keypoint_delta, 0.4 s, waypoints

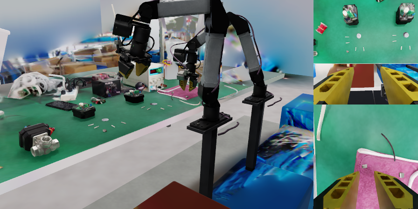R 165 359 1403, -15 97 -19, -86 -3 52, 30. L -94 198 1000, -26 93 26, 67 -2 74, 57. Camera 407, 0 30 95, 100 0 0

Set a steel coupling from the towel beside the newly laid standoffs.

R493537500522495488512503489 L500500500497500497503500503
